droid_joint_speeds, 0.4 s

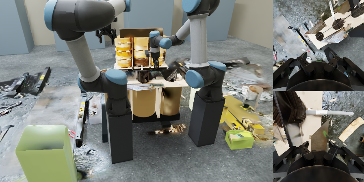R joints -163 -76 123 -138 -97 -66, 423 -75 57, 6 -12 -99, 99 -13 7, 77. L joints -203 -117 116 -89 -89 17, 331 321 316, 2 0 -100, -64 -77 -1, 85. Camera -962 444 653, 85 -22 -48, -25 -97 0

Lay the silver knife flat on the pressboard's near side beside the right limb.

[-0.06, -0.29, -0.19, 0.53, 0.18, -0.08, 0.53, 0.00, 0.00, 0.00, 0.00, 0.00, 0.00, 0.00]
